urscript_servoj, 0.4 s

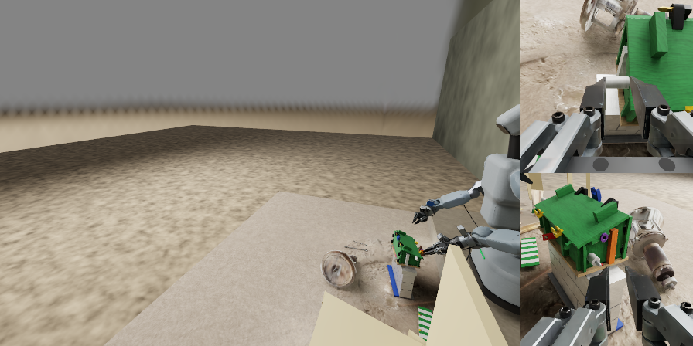R joints -72 45 16 72 31 34 -58, 383 -228 331, 45 86 -23, 89 -43 13, 15. L joints 76 -37 24 -122 -51 -9 -58, 345 193 340, 82 3 -58, 11 -99 11, 21. Camera 602 1836 1219, 44 -86 -28, -89 -45 0
servoj([-1.2609, 0.7806, 0.2862, 1.2516, 0.5390, 0.5996, -1.0192]) # right
rq_move(217) # right
servoj([1.3226, -0.6527, 0.4137, -2.1236, -0.8979, -0.1570, -1.0175]) # left
rq_move(202) # left

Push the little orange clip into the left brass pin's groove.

rq_move(216) # right
servoj([1.4396, -0.5382, 0.4227, -2.0929, -0.8638, -0.3441, -0.9290]) # left
